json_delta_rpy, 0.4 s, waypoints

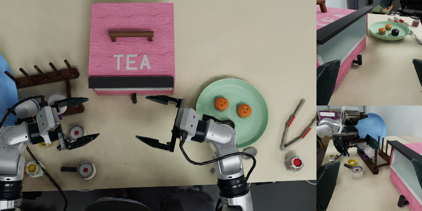R 279 -18 164, 23 97 3, 97 -23 2, 85. L 284 115 126, 33 -93 -18, -94 -34 4, 85. Camera 93 -53 930, 27 1 -96, 4 -100 0

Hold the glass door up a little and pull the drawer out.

{"right": {"position": {"x": 10.7, "y": 3.6, "z": -26.4}, "rotation": {"roll": -2.6, "pitch": 3.9, "yaw": -7.0}, "grip": 0.37}, "left": {"position": {"x": 3.4, "y": -8.6, "z": 1.1}, "rotation": {"roll": -0.8, "pitch": -3.4, "yaw": 8.1}, "grip": 0.33}}
